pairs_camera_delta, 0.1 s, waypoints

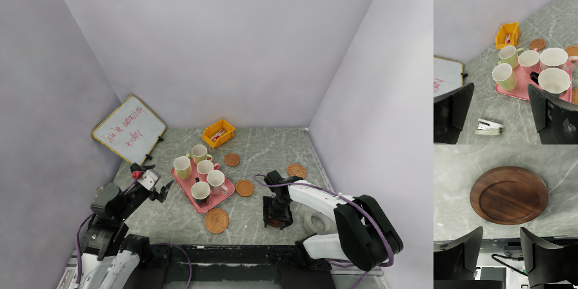R 243 342 752, -3 71 70, 99 13 -10, 61. L -199 109 639, 51 -59 62, 80 60 -9, 87. Camera 816, -1 -66 -75

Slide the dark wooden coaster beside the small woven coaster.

R: position x=+8 y=+4 z=-2 rotation rx=-1.7 ry=+1.3 rz=-1.8 grip=+1 | L: position x=+0 y=+0 z=+0 rotation rx=+0.0 ry=+0.1 rz=+0.0
